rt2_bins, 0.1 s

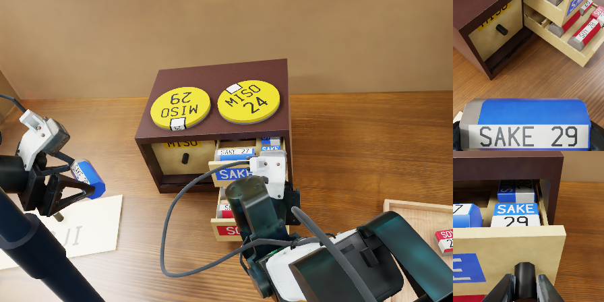R 340 -110 139, 95 3 -32, 4 -100 0, 14. L 244 201 245, 54 -51 -67, -68 -73 1, 76. Camera -116 -201 700, 66 24 -71, 18 -97 -16

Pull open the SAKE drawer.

0 119 127 128 128 129 128 255 128 128 128 128 128 128 162
